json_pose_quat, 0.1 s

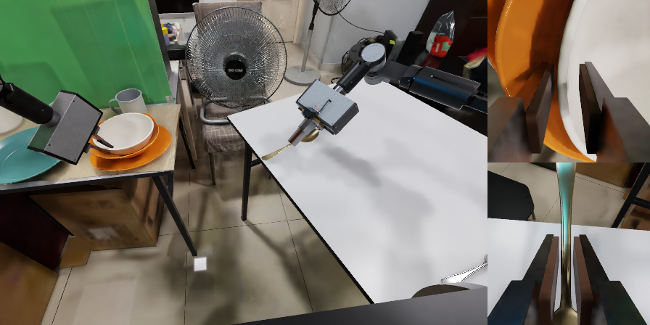R 600 -209 82, -32 69 -65, 91 42 0, 8. L 633 309 76, 38 -18 -91, 82 -38 42, 14. Base. Head -7 48. Camera 134 -8 521, 67 -8 -74, -12 -99 0
{"right": {"position": [0.600, -0.209, 0.082], "rotation": [0.354, -0.488, -0.765, -0.227], "gripper": 0.008}, "left": {"position": [0.633, 0.309, 0.076], "rotation": [0.184, 0.823, 0.524, 0.117], "gripper": 0.014}, "base": [0.000, 0.000, 0.000], "head": [-0.119, 0.835]}

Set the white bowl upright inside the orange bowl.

{"right": {"rotation": [0.354, -0.487, -0.766, -0.227], "gripper": 0.000}, "left": {"position": [0.627, 0.311, 0.086], "rotation": [0.182, 0.824, 0.524, 0.115], "gripper": 0.012}}
